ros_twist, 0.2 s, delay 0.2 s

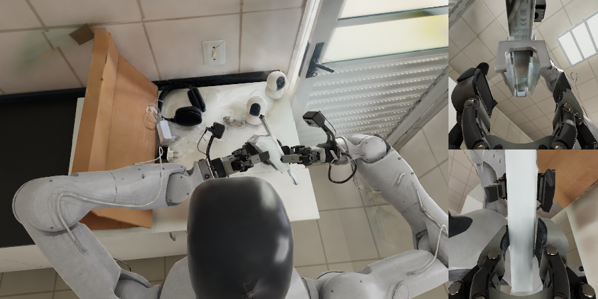R 358 -154 312, -11 99 9, 57 13 -81, 32. L 366 -99 334, 30 -95 7, -55 -12 83, 75. Camera 3 6 1107, 44 0 -90, -4 -100 -2

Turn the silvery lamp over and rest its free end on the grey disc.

right_twist: {linear: {x: 0.011, y: -0.002, z: -0.006}, angular: {x: -0.33, y: -0.27, z: 0.04}}
right_gripper: {position: 0.000}
left_twist: {linear: {x: -0.082, y: 0.108, z: 0.029}, angular: {x: 0.00, y: 0.00, z: 0.00}}
left_gripper: {position: 0.075}
